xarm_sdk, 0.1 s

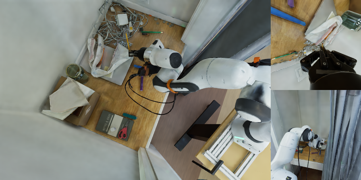R 801 134 161, 72 9 -68, 39 77 51, 6. Camera 498 421 1102, 13 -14 -98, -73 -68 0
arm.set_servo_cartesian([801.2, 134.1, 160.7, 143.4, 31.5, 132.0])
arm.set_gripper_position(61)

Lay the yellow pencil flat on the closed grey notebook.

arm.set_servo_cartesian([759.2, 174.2, 164.4, 146.6, 33.0, 140.7])
arm.set_gripper_position(0)
